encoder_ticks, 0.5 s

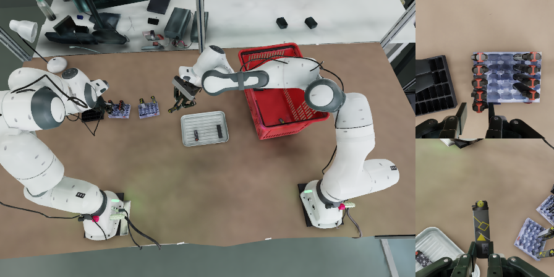R joints 10 59 56 -80 -14 136 -88, 441 148 192, -25 57 -78, 70 67 27, 20. L joints -16 16 17 -139 -13 156 18, 508 566 64, 6 -2 -100, -7 -100 2, 32. Camera -175 15 1166, 41 -1 -91, -5 -100 -1
2159,2721,2688,1140,1891,3600,1052,20,1870,2226,2247,471,1897,3826,2257,32

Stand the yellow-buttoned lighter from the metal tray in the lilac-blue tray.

2035,2806,2807,1042,2083,3712,1122,0,1826,2105,2283,445,1990,3747,2202,46
